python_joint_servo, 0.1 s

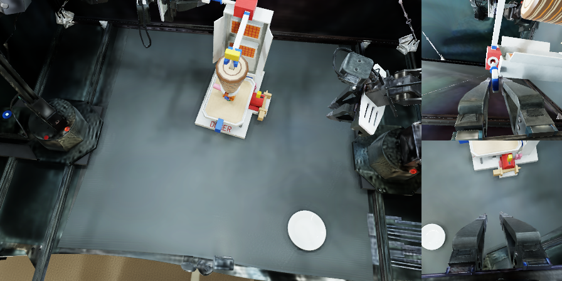R joints 0 -46 45 -12 60 24, 33 -234 211, 18 50 -85, 94 -33 0, 19. L joints 60 4 24 -99 72 -160, 260 79 298, -20 -98 0, -17 4 -99, 9. Camera -305 21 802, 38 2 -93, 9 -100 1
right.servo_j([-0.003, -0.795, 0.787, -0.207, 1.044, 0.418])
right.gripper.move(0.019)
left.servo_j([1.045, 0.074, 0.422, -1.730, 1.253, -2.794])
left.gripper.move(0.009)

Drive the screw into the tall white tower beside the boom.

right.gripper.move(0.020)
left.servo_j([1.030, 0.078, 0.419, -1.739, 1.241, -2.791])
left.gripper.move(0.000)
